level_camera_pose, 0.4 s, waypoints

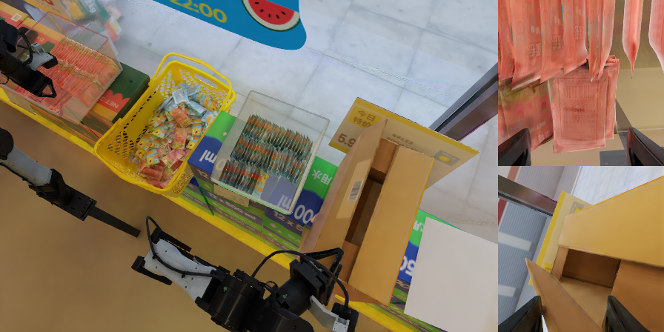R 161 628 53, 79 21 57, 11 87 -47, 43. L -668 868 611, 8 99 12, 85 -1 -52, 64. Camera 1208, -1 93 37, 100 1 0
R540657263579521557511587453043 L333717403508599512585499448064

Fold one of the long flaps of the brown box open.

R531655272573516566555545429053 L333717403508599511585499448064
